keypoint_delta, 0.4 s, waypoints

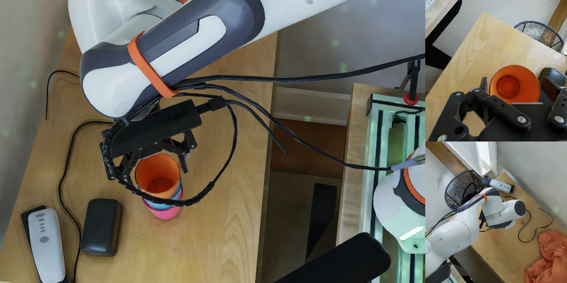R -89 809 324, 19 89 -42, -92 0 -39, 88. Camera 967, 0 90 44, 100 0 0

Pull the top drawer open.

R578453565447521498467502533
